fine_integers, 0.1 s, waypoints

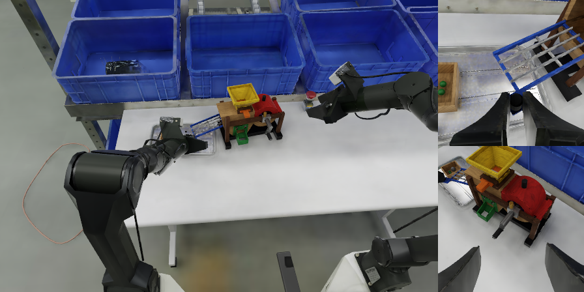R 357 -193 251, 56 53 -64, 68 -73 0, 59. L 420 159 85, 74 -37 -56, -31 -93 21, 11. Camera -137 126 733, 62 -7 -78, -11 -99 0
35677,-19348,25062,-24088,-9496,-11289,5856,42033,15853,8505,25010,-2628,12535,1115

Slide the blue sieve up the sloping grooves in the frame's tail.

35678,-19366,25136,-24077,-9645,-11213,5962,42538,15184,8863,24706,-3285,12545,0
